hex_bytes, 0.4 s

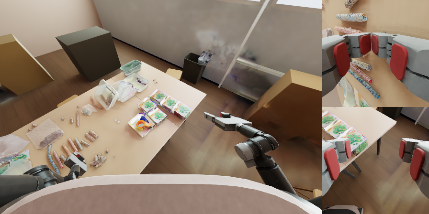R 397 681 456, -1 67 74, 100 1 1, 105. L -699 998 241, -55 70 45, 54 71 -46, 12. Base. Camera 1007, 0 79 61, 100 0 0

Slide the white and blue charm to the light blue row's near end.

8008008008008008000238497B58447E8766778E29800800800
